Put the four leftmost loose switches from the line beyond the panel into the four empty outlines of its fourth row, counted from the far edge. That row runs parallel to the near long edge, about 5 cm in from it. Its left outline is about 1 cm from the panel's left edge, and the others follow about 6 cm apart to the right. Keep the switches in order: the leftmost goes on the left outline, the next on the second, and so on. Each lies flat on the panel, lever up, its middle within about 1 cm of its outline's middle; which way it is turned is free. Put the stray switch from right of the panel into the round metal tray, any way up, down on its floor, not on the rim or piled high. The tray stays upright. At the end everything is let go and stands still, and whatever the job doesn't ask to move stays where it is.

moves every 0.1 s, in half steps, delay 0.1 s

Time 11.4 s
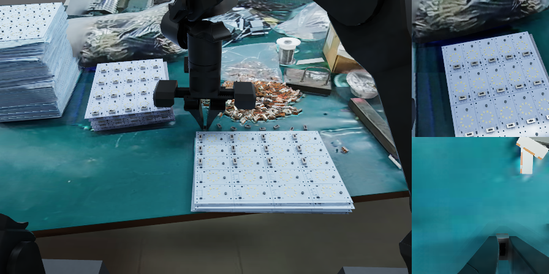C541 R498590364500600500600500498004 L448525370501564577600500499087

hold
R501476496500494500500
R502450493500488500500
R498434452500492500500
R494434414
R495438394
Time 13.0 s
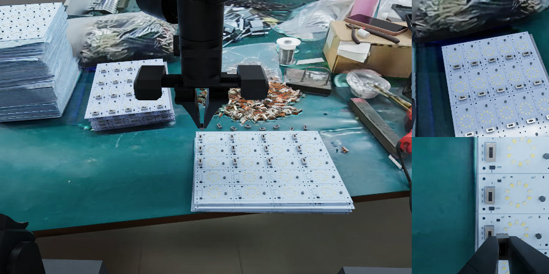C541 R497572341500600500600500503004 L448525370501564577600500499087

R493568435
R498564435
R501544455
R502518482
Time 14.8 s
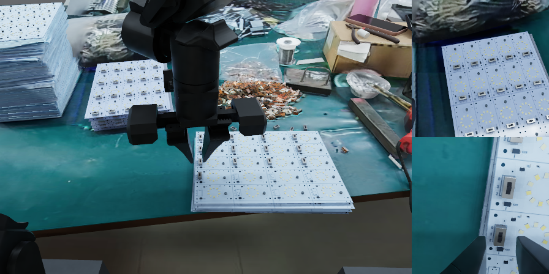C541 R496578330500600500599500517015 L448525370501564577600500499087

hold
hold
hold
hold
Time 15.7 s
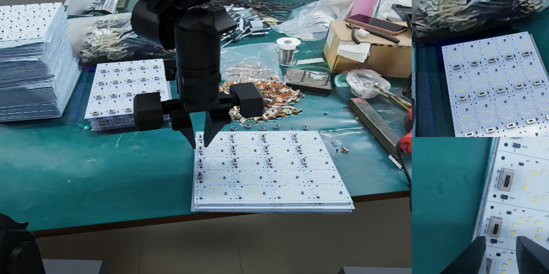C541 R497578340500600500597500524015 L448525370501564577600500499087

R535518617501478499500
R541520605501478499500
R539518584500482500500
R527514551500490500500
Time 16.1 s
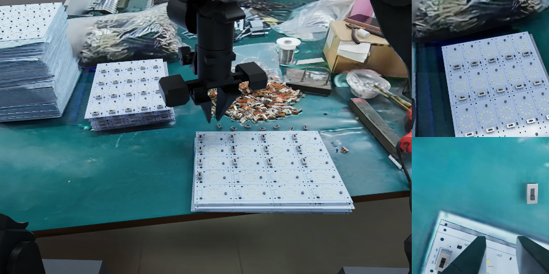C541 R503582361500600501593500538015 L448525370501564577600500499087

R511508520
hold
hold
hold
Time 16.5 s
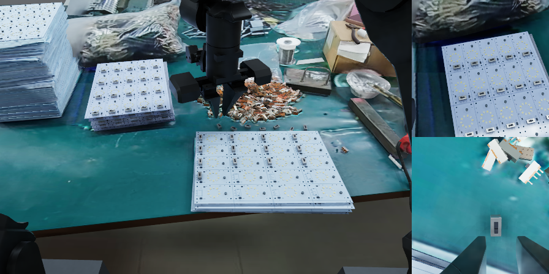C541 R506584366500600501591500541015 L448525370501564577600500499087

hold
R499508499499498499500
R499516499
R500520500
R500520500
R500520500
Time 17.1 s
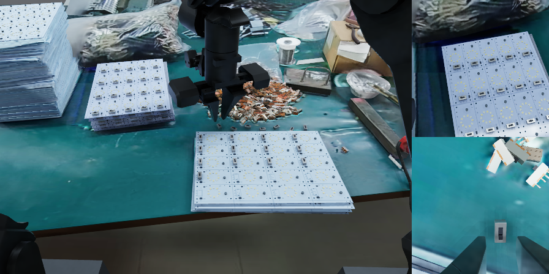C541 R506586365500600500591500541015 L448525370501564577600500499087

R500520500
R500516500
R500512500
R500508500
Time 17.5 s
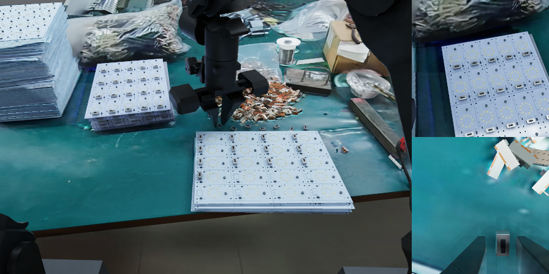C541 R506590365500600500591500541015 L448525370501564577600500499087

R500506500
R501502501500500500491
R500500500500498500491
hold
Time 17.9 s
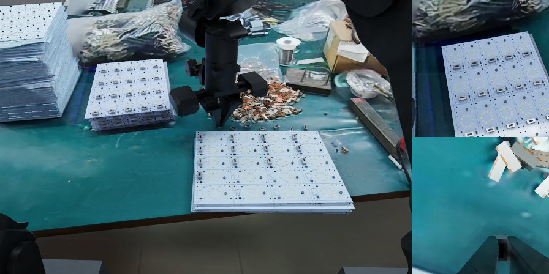C541 R506590365500600500591500541004 L448525370501564577600500499087

hold
hold
R501474496500506500500
R503450492500512500500
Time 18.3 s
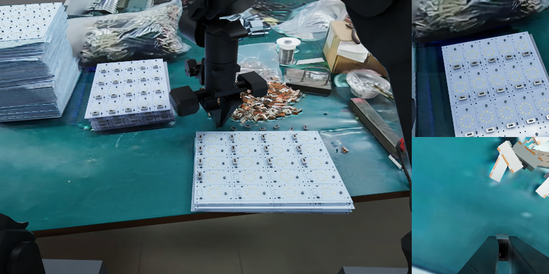C541 R506590365500600500591500542005 L448525370501564577600500499087

R506434455500526500500
R513434415500536500500
R516438396499540501500
R517438394499542501500
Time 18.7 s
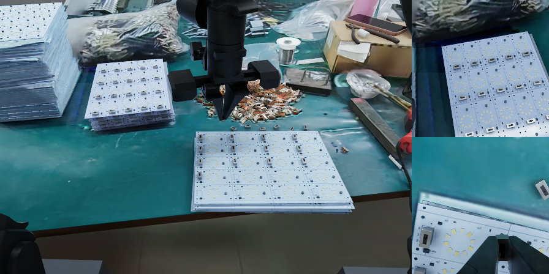C541 R507577354501600500597499524005 L448525370501564577600500499087

R511462439500526500500
R505488482500508500500
hold
hold
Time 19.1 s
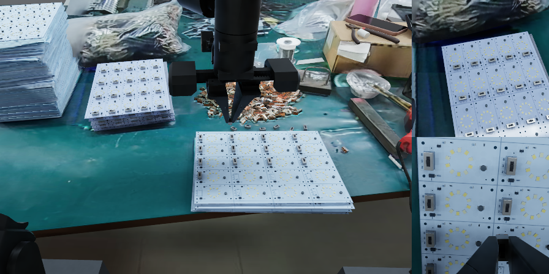C541 R509570344501600500600499509005 L448525370501564577600500499087

hold
hold
R500508492
R500524475500502500500
R501544455500506500500
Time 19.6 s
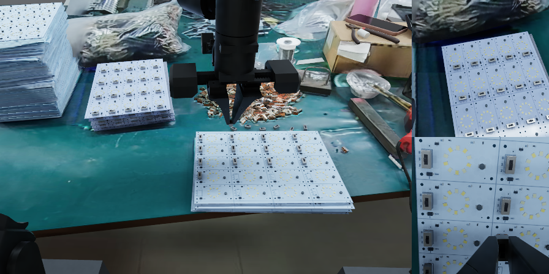C541 R509572343501600500600499510005 L448525370501564577600500499087

R503558439500508500500
R510562435500508500500
R512554441500506500500
R509534461
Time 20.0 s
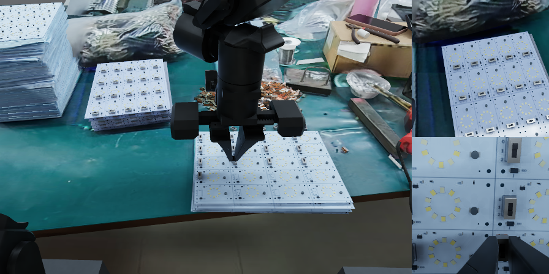C541 R510582331501600499600499505005 L448525370501564577600500499087

R503512483
hold
hold
hold
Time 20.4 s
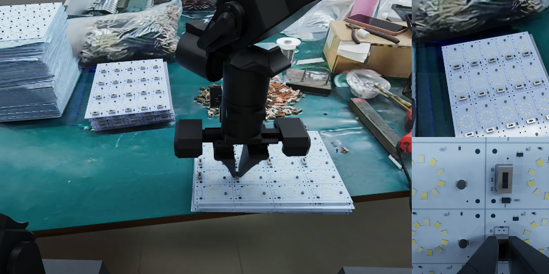C541 R511585328501600500600499503005 L448525370501564577600500499087

hold
R500502503
R501508504
R500506503500500500516
R500502500500500500516
R501492499500500500508
R501484499
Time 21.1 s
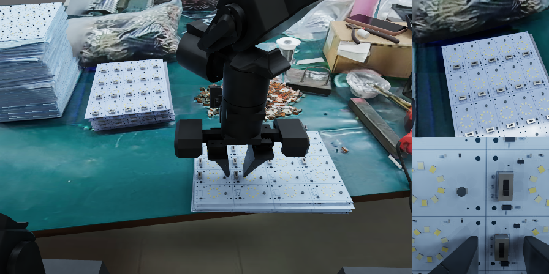C541 R511586328501600500600499503022 L448525370501564577600500499087

R498460507500516500500
R497444517500534500500
R495460515501526501500
R499488504500508500500
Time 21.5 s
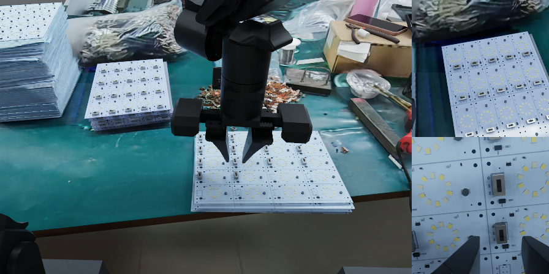C541 R511578330501600500599499490021 L448525370501564577600500499087

hold
hold
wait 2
R498500516500506500500
R496502554500522500500
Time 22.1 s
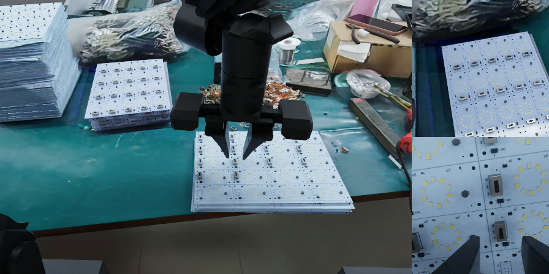C541 R511577331501600500599499488021 L448525370501564577600500499087

R495506599499538501500
R502512632501550501500
R512522639501552501500
R520526619500546500500
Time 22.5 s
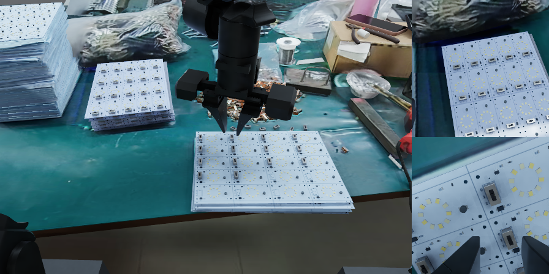C541 R511580351501600500593499463021 L448525370501564577600500499087

R518520580499530501500
R509510533499512501500
R501504507
hold
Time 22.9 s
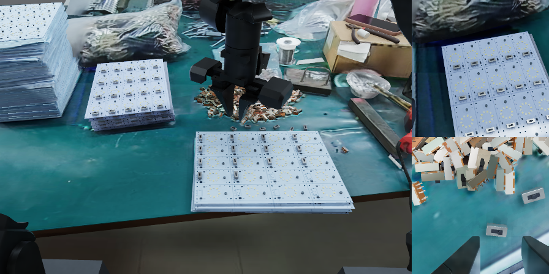C541 R514584364501600499584499446021 L448525370501564577600500499087

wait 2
R500510500
R499524499
R499530499
R499530499
